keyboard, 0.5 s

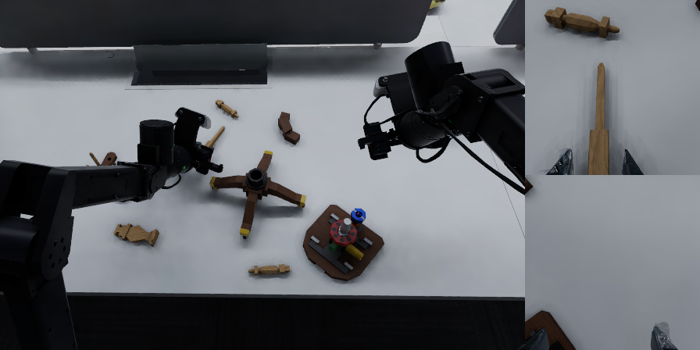R 219 542 411, -9 91 41, 98 0 21, 64. L -153 684 516, 37 59 72, 89 -1 -45, 30. Camera 707, -2 84 54, 100 3 0

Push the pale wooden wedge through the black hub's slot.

L> d2 f2 w3 x1
